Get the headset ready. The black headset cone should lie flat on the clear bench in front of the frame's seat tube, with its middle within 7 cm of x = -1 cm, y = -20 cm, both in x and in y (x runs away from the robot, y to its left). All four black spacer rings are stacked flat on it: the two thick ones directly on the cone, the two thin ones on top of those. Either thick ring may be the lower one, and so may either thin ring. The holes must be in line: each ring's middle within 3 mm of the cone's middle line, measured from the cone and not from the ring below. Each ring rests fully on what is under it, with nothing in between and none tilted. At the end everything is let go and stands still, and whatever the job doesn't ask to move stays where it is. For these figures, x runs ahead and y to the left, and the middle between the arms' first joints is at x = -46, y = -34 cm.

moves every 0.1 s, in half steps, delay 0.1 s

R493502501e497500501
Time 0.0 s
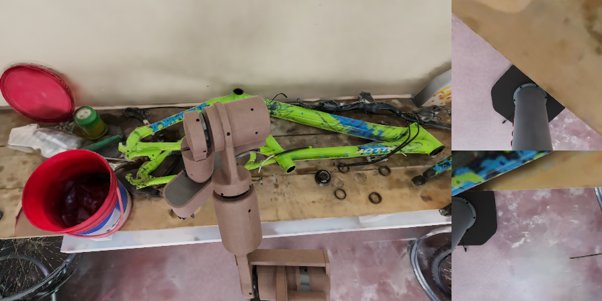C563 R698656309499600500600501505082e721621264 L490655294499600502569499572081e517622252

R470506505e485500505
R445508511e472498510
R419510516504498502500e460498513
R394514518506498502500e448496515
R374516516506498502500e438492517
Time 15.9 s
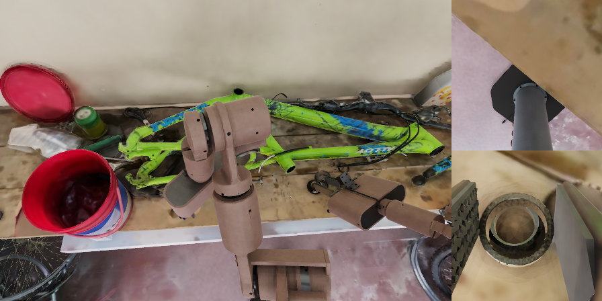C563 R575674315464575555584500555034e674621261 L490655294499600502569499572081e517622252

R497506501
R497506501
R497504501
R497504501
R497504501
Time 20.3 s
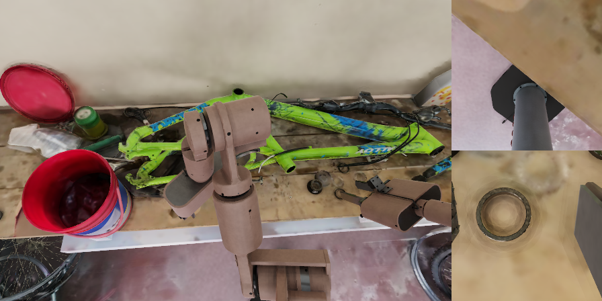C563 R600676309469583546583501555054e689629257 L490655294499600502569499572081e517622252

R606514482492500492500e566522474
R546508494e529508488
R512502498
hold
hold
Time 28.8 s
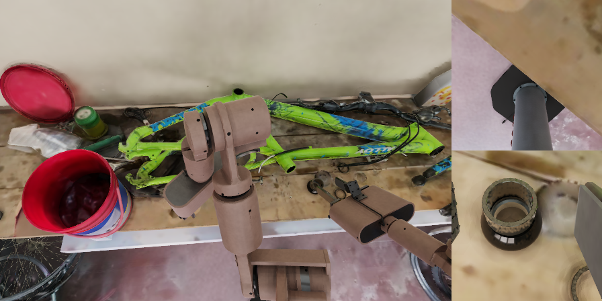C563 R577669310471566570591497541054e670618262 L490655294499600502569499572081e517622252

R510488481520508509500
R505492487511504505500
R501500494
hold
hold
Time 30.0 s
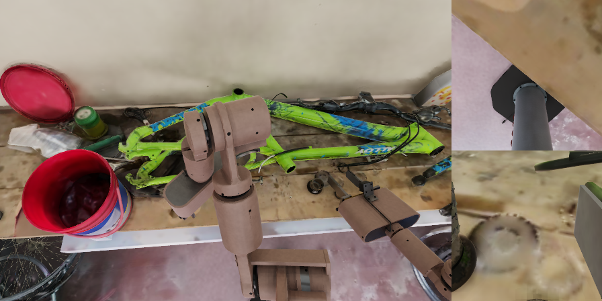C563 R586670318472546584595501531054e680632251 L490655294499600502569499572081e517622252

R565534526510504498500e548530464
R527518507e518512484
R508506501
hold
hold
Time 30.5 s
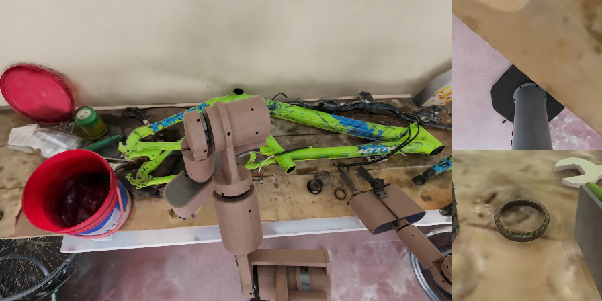C563 R600677326475539589596499528054e690639243 L490655294499600502569499572081e517622252

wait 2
R497506507
R496510514
R497512516
R495510517
R497510518
R497512518
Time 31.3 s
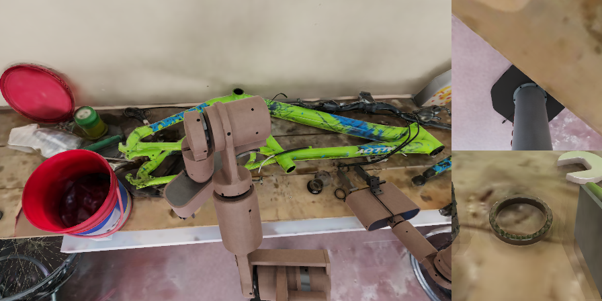C563 R600680329475540588596499528054e689638244 L490655294499600502569499572081e517622252

R496508514
R496504509
R497504507
R499504508
R500502504502500501471
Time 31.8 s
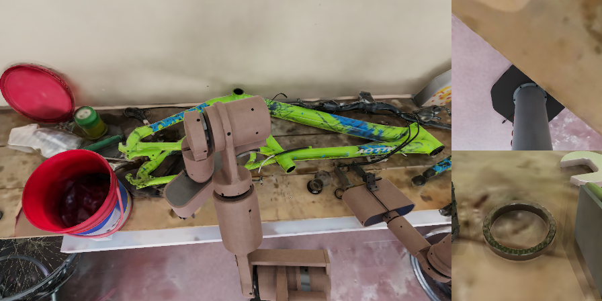C563 R599682332475539589596499528054e688638245 L490655294499600502569499572081e517622252

R502502501500500500471
R500502500500500500488
R500498500500500500492
R500500500500500500492
R500500500500500500492
R502492490
R505486483
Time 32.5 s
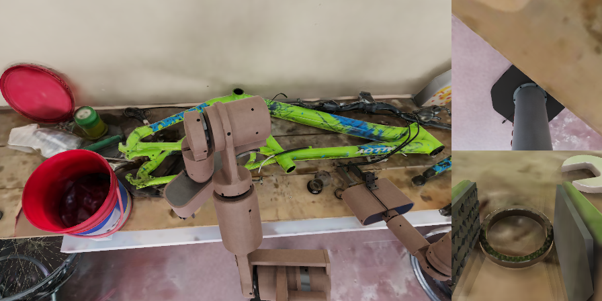C563 R598681332474538589596500528033e688638245 L490655294499600502569499572081e517622252

R504482480
R507484479
R507484479
R507484479
R507484479
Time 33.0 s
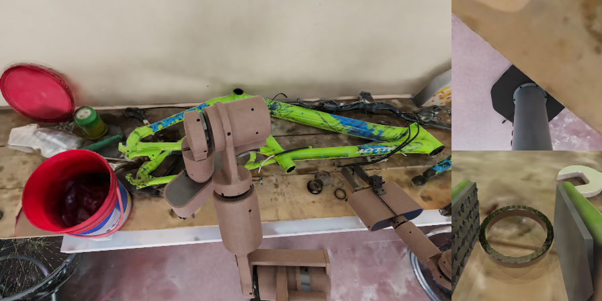C563 R600676327474538589596500528033e690638244 L490655294499600502569499572081e517622252

R505486478
R505484478
R507484479
R507484479
R507484479
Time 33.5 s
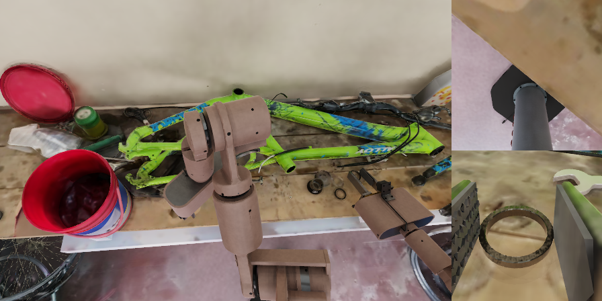C563 R601672322474538589596500528033e692639243 L490655294499600502569499572081e517622252

R503492488
hold
hold
hold
R476496494500494500490e494492515
R420490483500478504490e478468552
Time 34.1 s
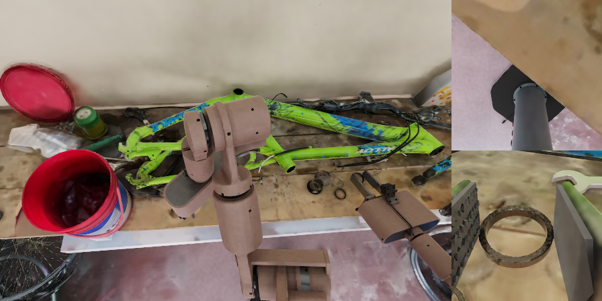C563 R602670320474538589596500528033e693640242 L490655294499600502569499572081e517622252

R374486475500464504490e463438587
R372486478503460499490e453416602
R404490490504468495490e457412590
R447492501504480495490e469436558
R479492504502492496490e487472525
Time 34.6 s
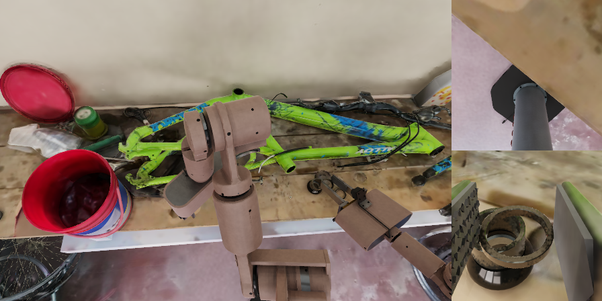C563 R578670314453539579586501551033e685625261 L490655294499600502569499572081e517622252

R495496502
hold
hold
hold
R497502501
R497504501
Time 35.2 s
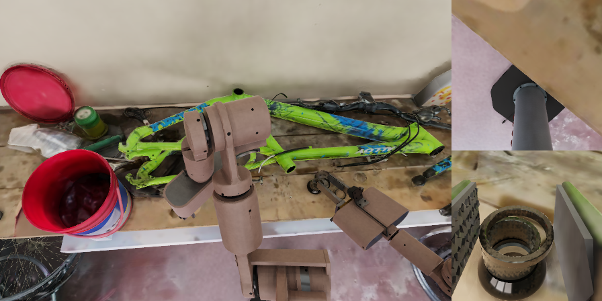C563 R575670315450539577584499555033e683621264 L490655294499600502569499572081e517622252

R497504501
R497502503
R495502502
R497504501e501512487
R497502501e504514486
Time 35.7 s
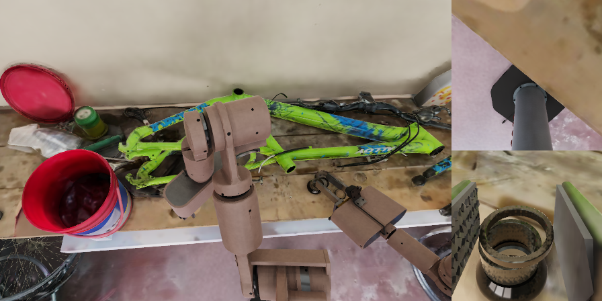C563 R574670315450539577584499555033e682621264 L490655294499600502569499572081e517622252

R500504500
R499504502
R497504501
R497504501
R497504503
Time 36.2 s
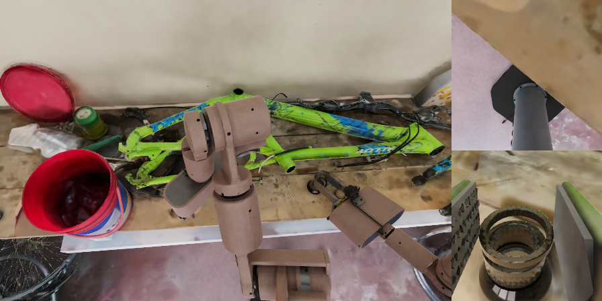C563 R573671316450539577584499555033e682623262 L490655294499600502569499572081e517622252

R497504503
R497502501e500510489
Re502510490
hold
hold
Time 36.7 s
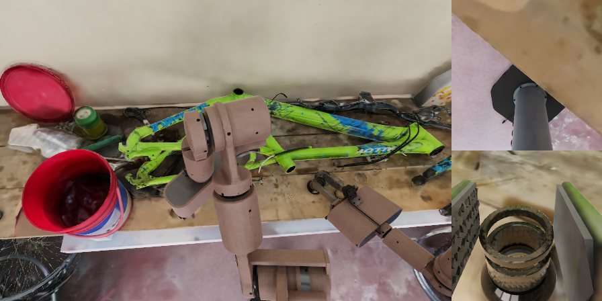C563 R572671316450539577584499555033e682624261 L490655294499600502569499572081e517622252

hold
R500502500
R502504501
R503506499
R503506499
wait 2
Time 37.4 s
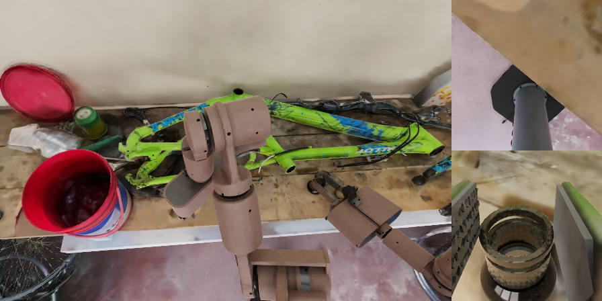C563 R572672316450539577584499555033e682625260 L490655294499600502569499572081e517622252

Re503508493
Re503508493
hold
hold
hold
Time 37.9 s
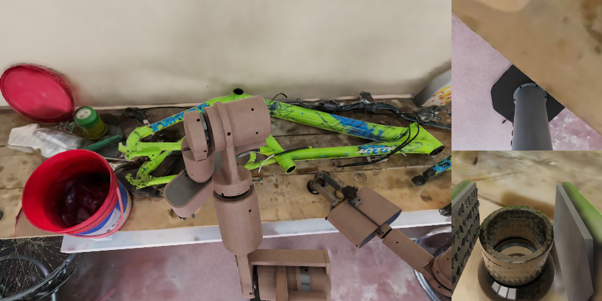C563 R573673316450539577584499555033e683625260 L490655294499600502569499572081e517622252

R497502501
R497506503
R497504501500500500514
R498502499500500500512
hold
hold
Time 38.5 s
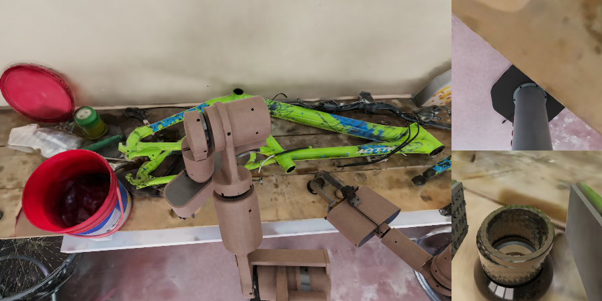C563 R573674316450539577584498555045e683626259 L490655294499600502569499572081e517622252

hold
hold
R503492497500500500509
R505482493500500500509
R506482492492500494500
R510484491483500489500
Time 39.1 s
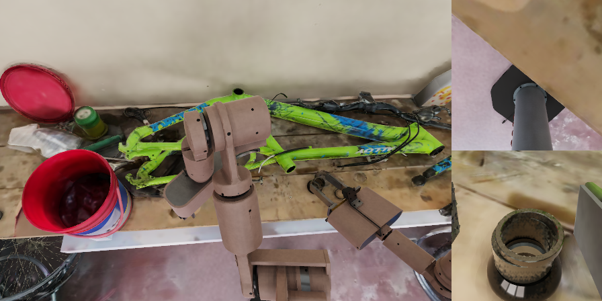C563 R572672314450541576583499555054e683625260 L490655294499600502569499572081e517622252

R509482493477500488500
R511484494476500485500e493468527
R512482492478500486500e491472522
R515484491479502489500
R508490497490502493500
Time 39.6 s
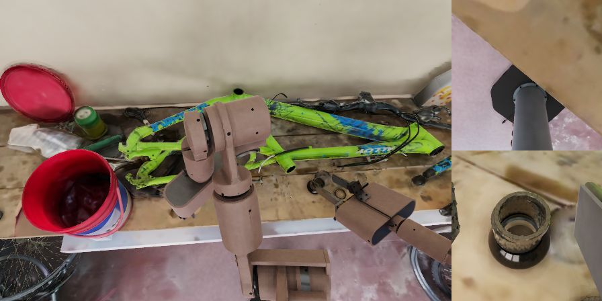C563 R575669312456560567583499556054e682618266 L490655294499600502569499572081e517622252

R501496503
hold
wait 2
R500504500496498498500e498494504
R497512503492498492500e487480510
R495522507488500486500e472464519
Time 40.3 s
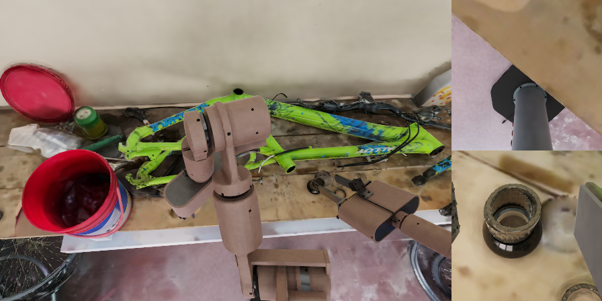C563 R577669312459566563584499555054e680614269 L490655294499600502569499572081e517622252

R490522509483498484500e462450523
R490516509478498484500e459440524
R490506509478502486500e456432522
R486496507479502489500e455432518
R487490505481502490500e460440513
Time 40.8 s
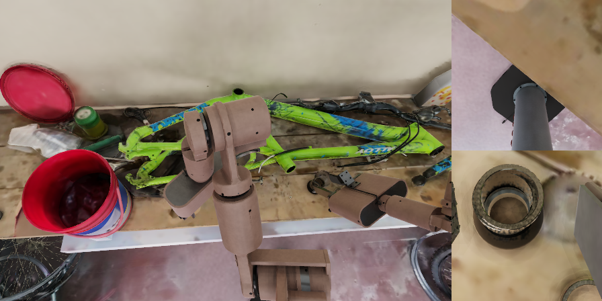C563 R575674314469581550583497555054e671601274 L490655294499600502569499572081e517622252

R488484503485502494500e468452508
R491486501492502499500e483470504
R497494501e493488501
hold
hold
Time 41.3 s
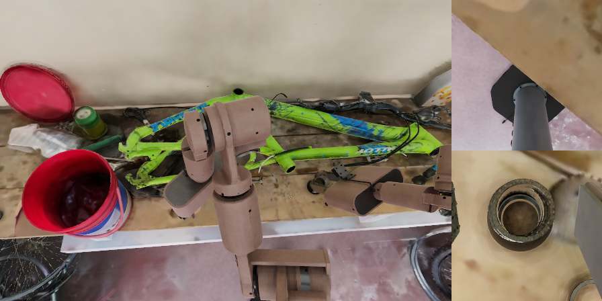C563 R574671314473587542584499555054e666592276 L490655294499600502569499572081e517622252

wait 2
R497502501
R498504504
R498504504
R499504502
R499504502
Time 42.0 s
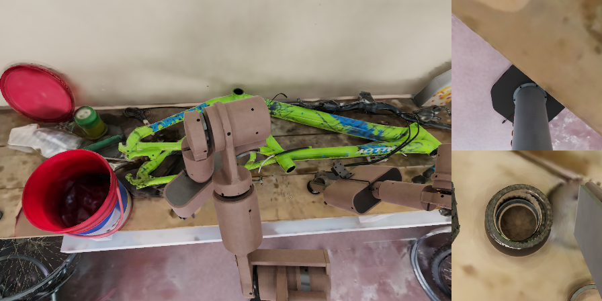C563 R573672315473586542584499554054e665592276 L490655294499600502569499572081e517622252

R498504504
Re499516493
R499502502e499518493
R500506500
R499504502
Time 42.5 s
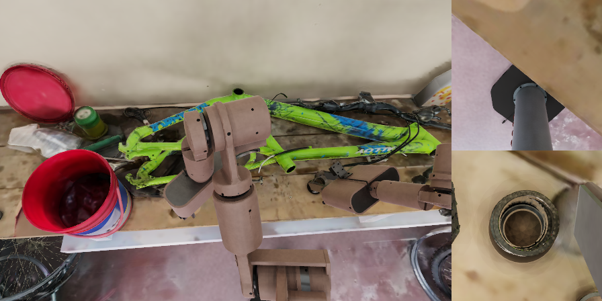C563 R572672315472586542583500555054e665594275 L490655294499600502569499572081e517622252

R499504502
R499504502
R499504502
R498504504
hold
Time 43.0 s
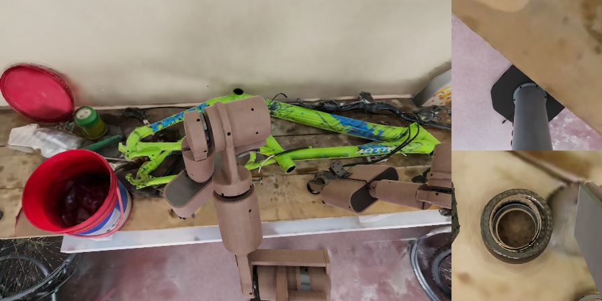C563 R573674316473587542584499555054e665595274 L490655294499600502569499572081e517622252

Re498510495
Re500510496
hold
hold
hold
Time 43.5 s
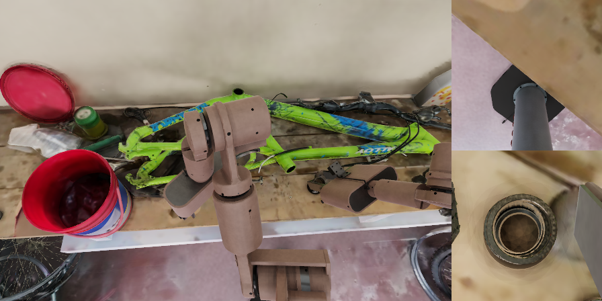C563 R572674317473586542584500555054e664596274 L490655294499600502569499572081e517622252

R502502501
R504504502
R502504501
R502504501
R500504500
R499502502500500500471
R500502500500500500471
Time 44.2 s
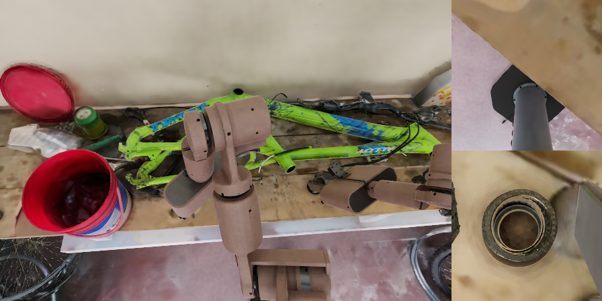C563 R572674316473586542584499555045e665596274 L490655294499600502569499572081e517622252

R500500500500500500489
R500500500500500500492
R500502500500500500492
R500500500500500500492
R504490495
R507480490
R504486495
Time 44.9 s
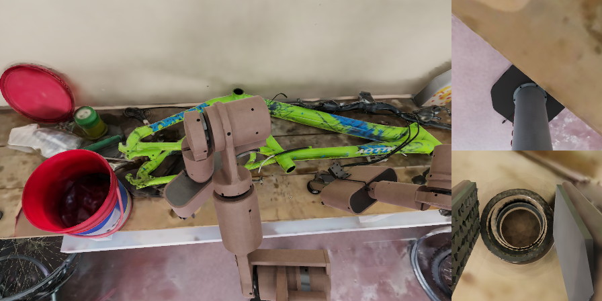C563 R573674315473586542583500555033e665597274 L490655294499600502569499572081e517622252

R500496500e500508496
Re498510495
hold
hold
hold
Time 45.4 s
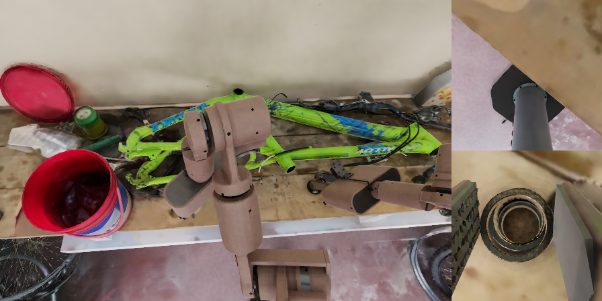C563 R573672315472586542584500555033e666597274 L490655294499600502569499572081e517622252

R502496496e502508496
R508490492e506524492
R508490492e507528490
R505496498e502514494
hold
hold
